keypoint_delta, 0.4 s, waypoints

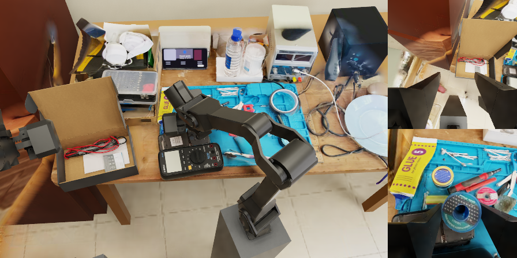R 8 807 545, 3 84 55, 99 -9 8, 51. L -346 546 309, -22 79 57, 93 0 37, 55. Camera 859, 0 84 54, 100 0 0

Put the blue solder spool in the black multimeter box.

R500480500541496503459503496 L500500500504500502496500498
